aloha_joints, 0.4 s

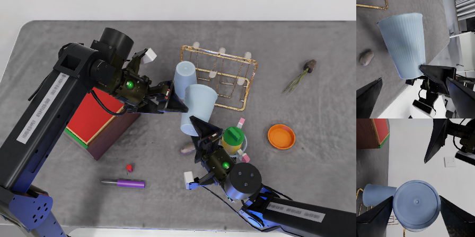R joints 54 81 27 57 21 -90, 296 -20 223, 84 55 -1, 3 -4 100, 62. L joints -24 104 111 -76 44 -11, 310 32 281, -7 -74 -67, -33 -62 71, 90. Camera 1 -6 864, 44 3 -90, 2 -100 -3
[-0.425, 1.807, 1.946, -1.327, 0.765, -0.194, 0.95, 0.941, 1.413, 0.469, 0.992, 0.368, -1.564, 0.66]

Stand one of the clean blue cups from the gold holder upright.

[-0.425, 1.807, 1.946, -1.327, 0.764, -0.194, 0.95, 0.982, 1.494, 0.445, 1.216, 0.384, -1.773, 0.22]
